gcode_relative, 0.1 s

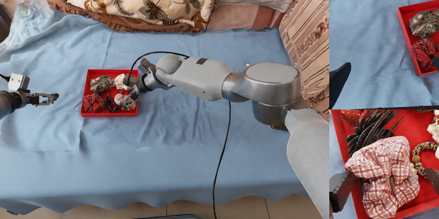R 558 148 36, 6 60 -80, 91 -37 -21, 88. L 512 412 177, 63 -12 -77, -18 -98 0, 100. Camera 104 29 820, 46 -6 -89, -5 -100 4

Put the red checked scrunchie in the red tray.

T1 G91 G1 X0.4 Y-0.2 Z0.0 A0.0 B0.0 C0.0 S88.9
T2 G91 G1 X0.0 Y0.0 Z0.0 A0.0 B0.0 C0.0 S100.4
